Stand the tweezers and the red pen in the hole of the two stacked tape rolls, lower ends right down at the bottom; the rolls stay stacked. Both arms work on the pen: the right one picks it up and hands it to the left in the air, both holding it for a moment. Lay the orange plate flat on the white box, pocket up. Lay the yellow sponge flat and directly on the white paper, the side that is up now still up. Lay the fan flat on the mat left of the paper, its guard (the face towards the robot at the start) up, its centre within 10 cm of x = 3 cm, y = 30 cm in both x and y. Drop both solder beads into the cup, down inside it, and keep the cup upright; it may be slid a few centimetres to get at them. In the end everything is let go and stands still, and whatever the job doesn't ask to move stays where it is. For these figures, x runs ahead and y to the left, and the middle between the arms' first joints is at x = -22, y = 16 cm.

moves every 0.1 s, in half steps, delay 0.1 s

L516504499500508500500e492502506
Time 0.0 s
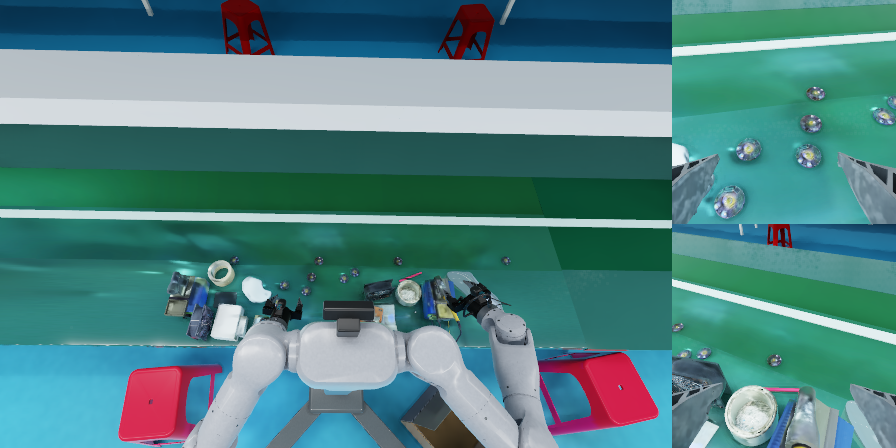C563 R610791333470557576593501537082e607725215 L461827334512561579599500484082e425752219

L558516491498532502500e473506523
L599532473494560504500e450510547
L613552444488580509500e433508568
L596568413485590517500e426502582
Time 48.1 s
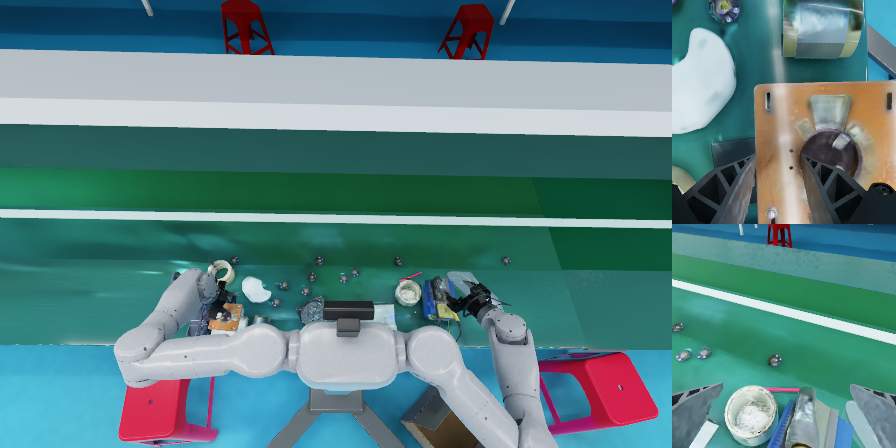C563 R610791333470557576593501537082e607725215 L401834326514599498488500401029e390720268

hold
hold
hold
hold
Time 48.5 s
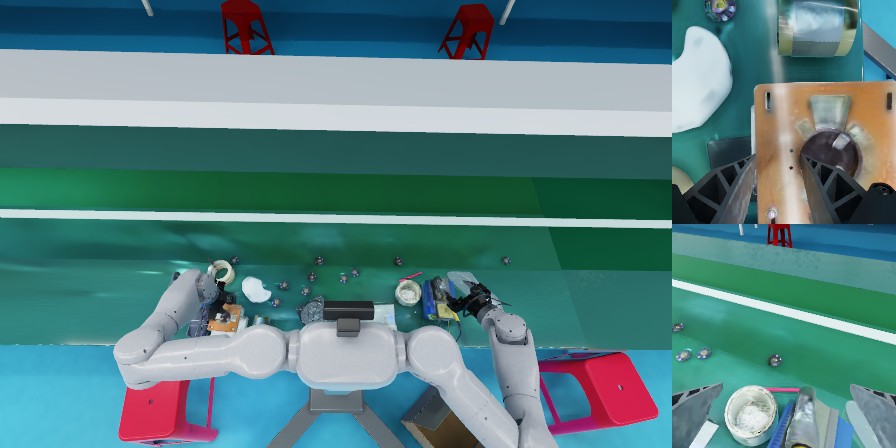C563 R610791333470557576593501537082e607725215 L401834326514599498488500401029e390721268

hold
L500518500
L500534500
L500536496
L500520494
L500516496
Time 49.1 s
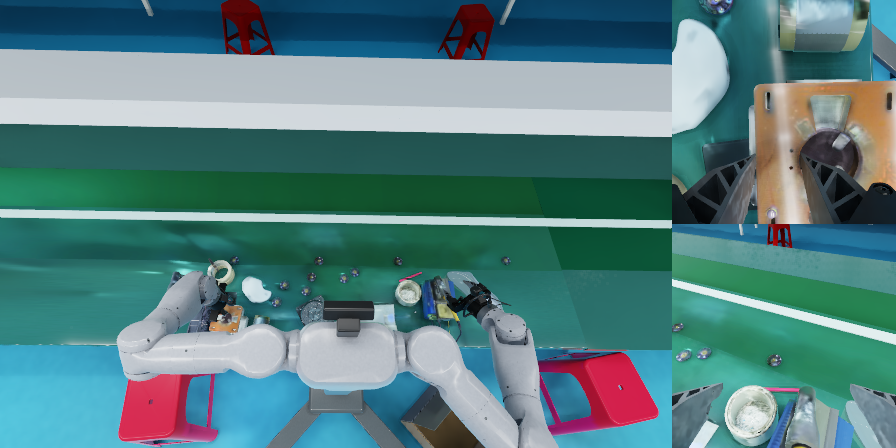C563 R610791333470557576593501537082e607725215 L401839326514599498488500401029e390720273

L500518500
L500518498
L500516498
L500514498
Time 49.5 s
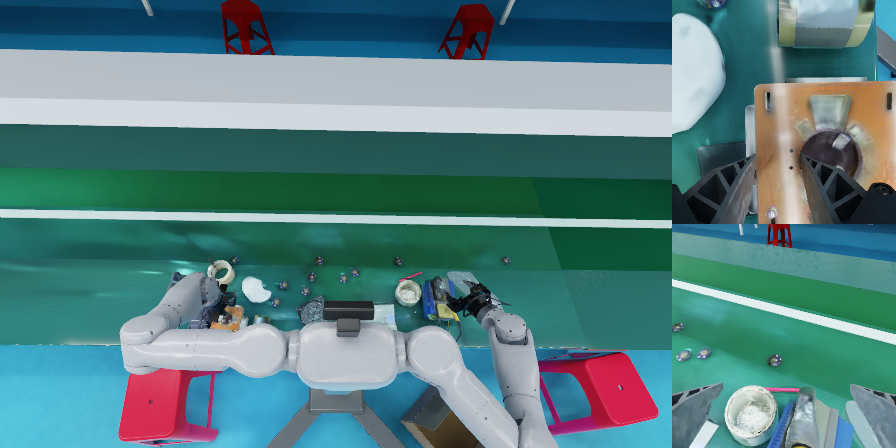C563 R610791333470557576593501537082e607725215 L401843326514599499488500401029e390720276

L500512498
L502512498
L502512498
L500508498
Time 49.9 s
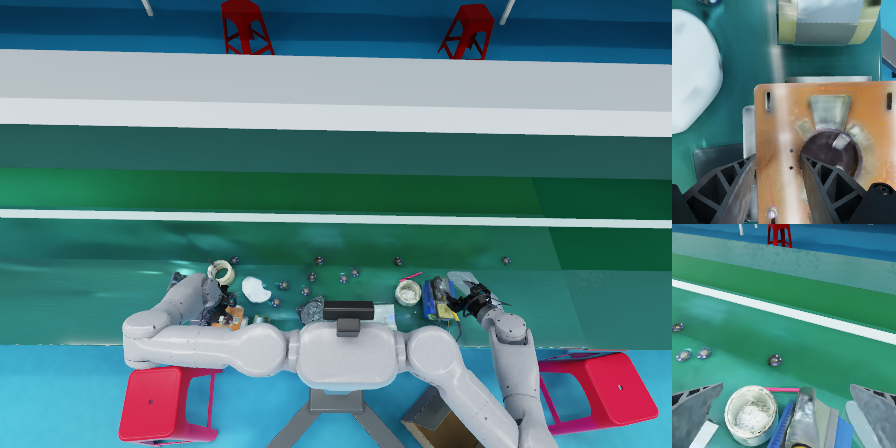C563 R610791333470557576593501537082e607725215 L401845326514599499488500401029e390720278

L500504498
hold
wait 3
L500500500500500500514
L500500500500500500514
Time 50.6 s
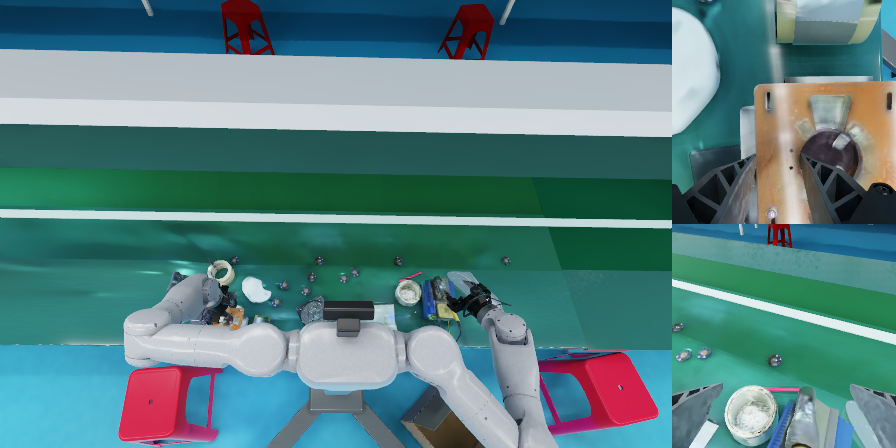C563 R610791333470557576593501537082e607725215 L401845326514599498488500401030e390720279

L500500500500500500511
hold
hold
hold
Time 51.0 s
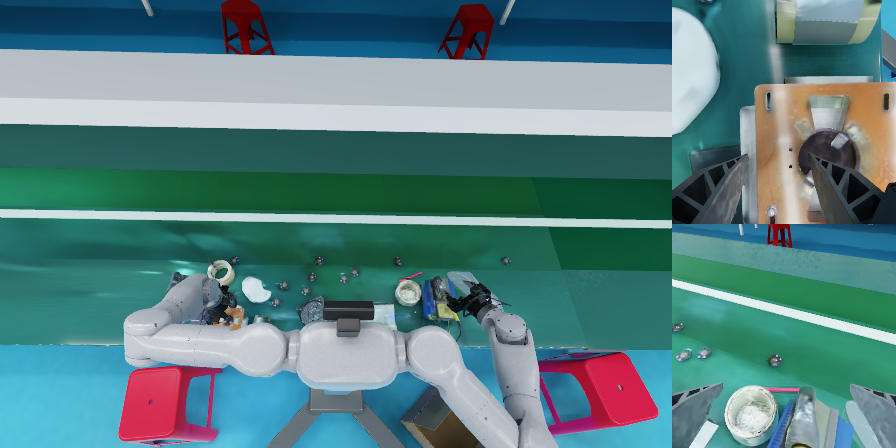C563 R610791333470557576593501537082e607725215 L401845326514599498488500401041e390720277

hold
L500474500
L500446500
L500430508
L501430512
L501458512
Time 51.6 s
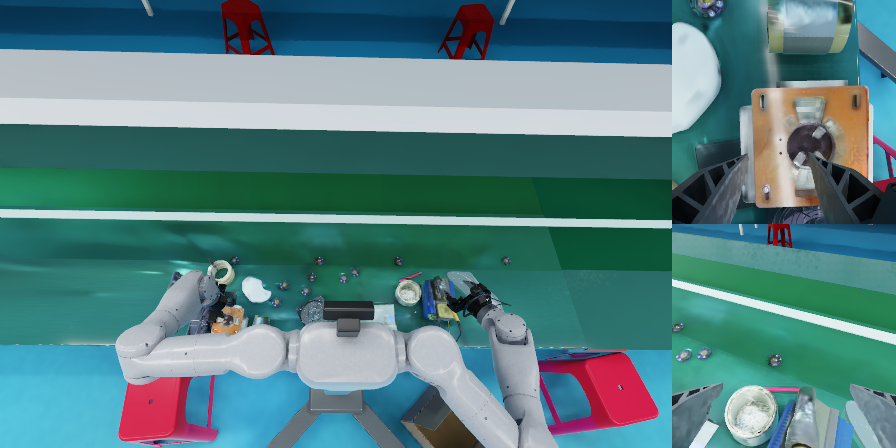C563 R610791333470557576593501537082e607725215 L401834324514599496487498401041e390721269

L501484510
L500496502
hold
L498498504
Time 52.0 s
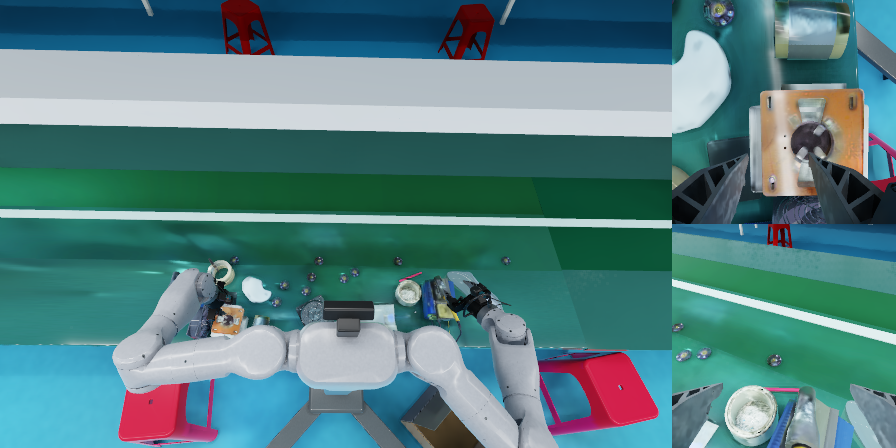C563 R610791333470557576593501537082e607725215 L401832325514599498487499401041e390721265

L498498504
hold
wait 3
R502502500500498498500e502498502
R510506499498494492500e510492509
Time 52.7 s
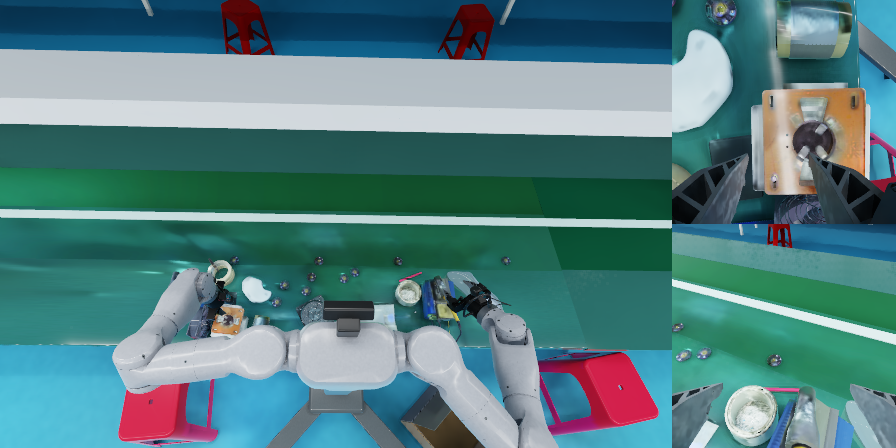C563 R610791333470557576593500537082e608724216 L401832326514599498487500401041e390721265

R520512501493486484500e523484521
R528516505489478477500e536476534
R536518508486472469500e545472548
R543520514486466465500e549468560
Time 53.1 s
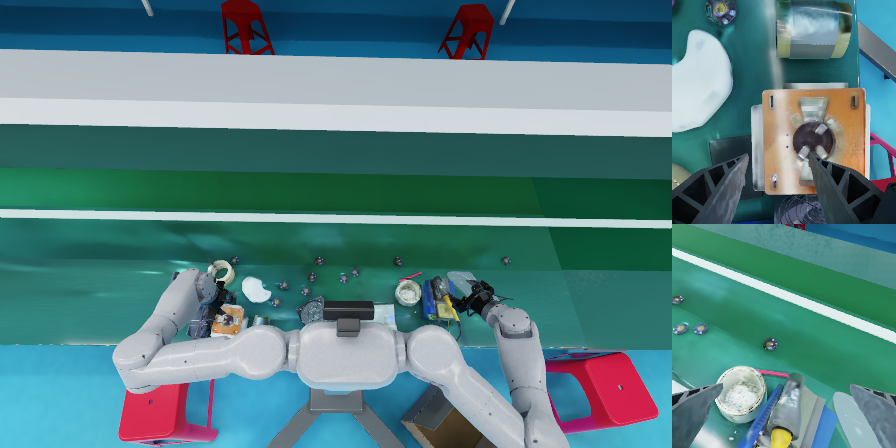C563 R615794333470567568586489550082e614721222 L401832326514599498487500401041e390721265

R545522522484460461500e554468573
R546526532482456459500e555470589
R540526546480452459500e553476603
R535528558480450459500e548486616
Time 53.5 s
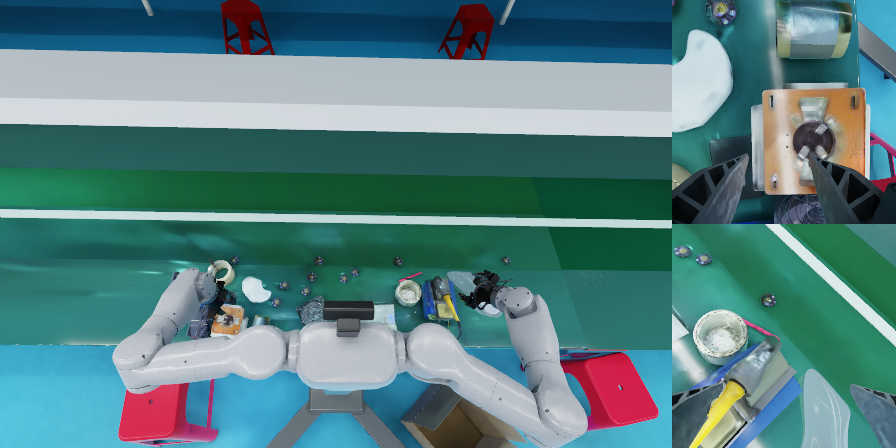C563 R626799338474583549561475575082e623716239 L401832326514599498487500401041e390721265

R526528571482448461500e538496624
R512534579482448463500e529508629
R496542586482450467500e517522633
R481550589482452471500e505536634
